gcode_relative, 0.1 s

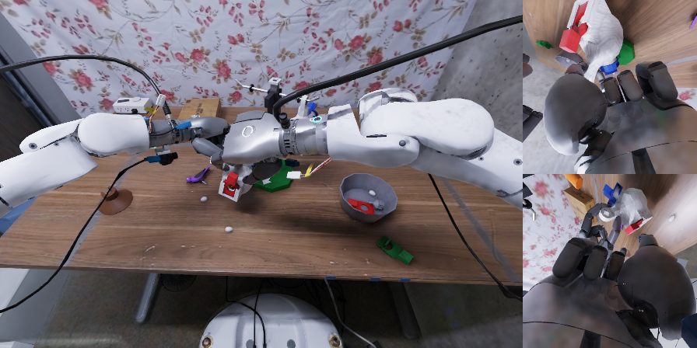R 438 82 197, 38 23 -89, -38 -84 -38, 34, tips -42 -139 236, -40 -182 236, -13 -138 139, 5 -143 129, 24 -148 124. L 519 80 156, -26 -61 -75, 96 -20 -17, 20, tips -54 153 223, -54 183 224, -25 148 130, -6 152 122, 13 163 111. Camera 111 24 538, 69 1 -73, 0 -100 -1

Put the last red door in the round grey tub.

T1 G91 G1 X0.7 Y2.5 Z-4.4 A-0.4 B-0.1 C0.4 S36.8
T2 G91 G1 X0.0 Y0.0 Z0.0 A0.0 B0.0 C0.0 S0.0
